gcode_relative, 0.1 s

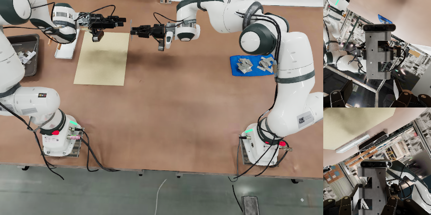R 503 177 211, -2 100 -1, -87 -1 49, 51. L 518 219 257, 1 -100 3, 87 0 -49, 76. Camera -285 1 1067, 37 0 -93, 4 -100 2

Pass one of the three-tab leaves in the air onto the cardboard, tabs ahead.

T1 G91 G1 X0.0 Y0.0 Z0.0 A0.0 B0.0 C0.0 S31.8
T2 G91 G1 X0.2 Y-3.4 Z-0.1 A0.0 B0.0 C0.0 S75.7
